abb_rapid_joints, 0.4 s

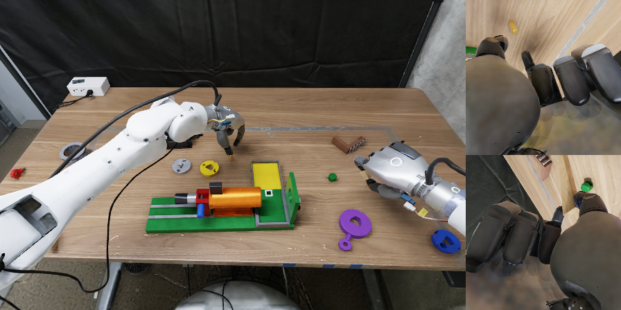R joints -116 -85 18 -121 -50 -12 -18, 470 -307 117, 55 -16 -82, -81 -37 -47, 20, tips -54 -150 226, -53 -179 225, -27 -140 130, -8 -146 122, 9 -152 116. L joints 20 29 50 -87 54 -3 -33, 608 27 65, 2 9 -100, 95 -31 -1, 25, tips -58 154 217, -59 189 218, -28 152 127, -8 158 118, 9 162 111. Camera 64 4 642, 67 3 -74, 2 -100 -2
T_ROB_R: MoveAbsJ [-115.7,-85.4,17.9,-121.0,-50.0,-12.5,-17.9], vmax, fine, tool0;
T_ROB_R: g_MoveTo 20.4;
T_ROB_R: Set_thumb [-54.0,-150.3,226.0];
T_ROB_R: Set_index [-52.7,-178.9,225.2];
T_ROB_R: Set_middle [-27.4,-139.9,130.5];
T_ROB_R: Set_ring [-7.8,-146.3,121.5];
T_ROB_R: Set_little [8.7,-151.8,116.1];
T_ROB_L: MoveAbsJ [19.7,28.5,49.6,-86.8,53.6,-3.3,-33.2], vmax, fine, tool0;
T_ROB_L: g_MoveTo 25.0;
T_ROB_L: Set_thumb [-58.3,154.2,217.3];
T_ROB_L: Set_index [-59.4,189.3,217.7];
T_ROB_L: Set_middle [-27.9,151.9,126.7];
T_ROB_L: Set_ring [-8.5,157.6,117.8];
T_ROB_L: Set_little [9.2,162.2,111.3];

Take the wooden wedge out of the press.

T_ROB_R: MoveAbsJ [-120.8,-84.7,26.2,-123.9,-69.1,-4.4,8.6], vmax, fine, tool0;
T_ROB_R: g_MoveTo 11.3;
T_ROB_R: Set_thumb [-54.0,-149.9,226.1];
T_ROB_L: MoveAbsJ [19.6,28.5,49.4,-87.1,53.9,-3.1,-33.1], vmax, fine, tool0;
T_ROB_L: g_MoveTo 24.2;
